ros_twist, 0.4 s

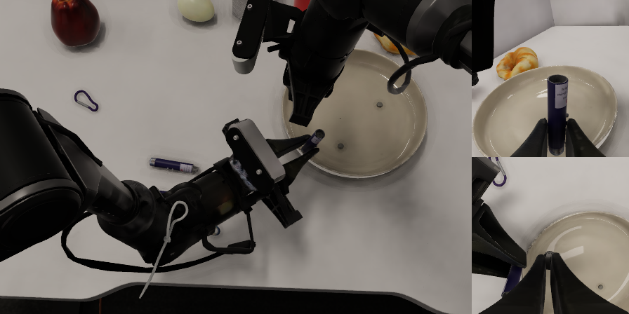R 329 -47 159, 6 15 -99, 98 -20 3, 3. L 287 -60 91, 61 -75 -24, -79 -58 -19, 11. Camera -9 -8 715, 41 5 -91, 7 -100 -2

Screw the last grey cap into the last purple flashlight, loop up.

right_twist: {linear: {x: -0.057, y: -0.047, z: 0.010}, angular: {x: 0.00, y: -0.05, z: 0.26}}
right_gripper: {position: 0.000}
left_twist: {linear: {x: 0.000, y: 0.000, z: 0.000}, angular: {x: 0.00, y: 0.00, z: 0.00}}
left_gripper: {position: 0.000}
